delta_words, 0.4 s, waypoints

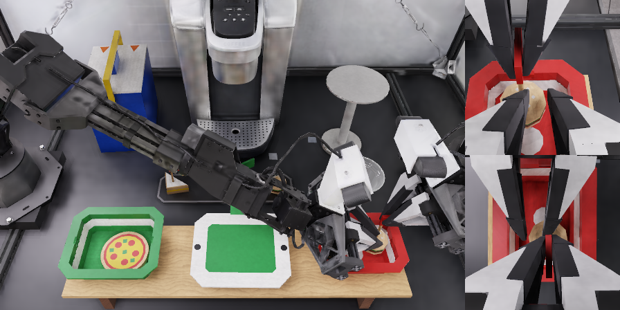R 226 484 318, -56 83 0, -2 -2 100, 4. L 201 518 306, 87 49 -2, -2 -1 -100, 15. Camera 668, -1 74 68, 100 1 0

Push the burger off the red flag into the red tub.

R left 3 up 21 near 4 tipnear 1 tipleft 1 close 4 L right 4 down 11 away 6 ccw 1 tipleft 2 close 1
